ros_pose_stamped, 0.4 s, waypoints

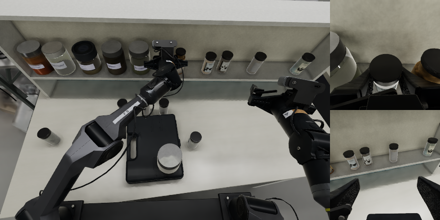R 301 -368 306, 89 -20 -40, -22 -97 -2, 99. L 543 -59 220, 88 2 -47, 3 -100 1, 42. Camera 14 -21 694, 51 -5 -86, -5 -100 3
right_pose: {position: {x: 0.3008, y: -0.3683, z: 0.3061}, orientation: {x: 0.831, y: -0.099, z: 0.545, w: 0.055}}
right_gripper: {position: 0.0989}
left_pose: {position: {x: 0.5432, y: -0.0587, z: 0.2196}, orientation: {x: -0.858, y: -0.015, z: -0.514, w: 0.005}}
left_gripper: {position: 0.0420}

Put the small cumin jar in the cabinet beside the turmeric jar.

right_pose: {position: {x: 0.3008, y: -0.3682, z: 0.3059}, orientation: {x: 0.831, y: -0.099, z: 0.544, w: 0.054}}
right_gripper: {position: 0.0995}
left_pose: {position: {x: 0.5490, y: -0.0548, z: 0.2117}, orientation: {x: -0.857, y: -0.014, z: -0.515, w: 0.010}}
left_gripper: {position: 0.0000}
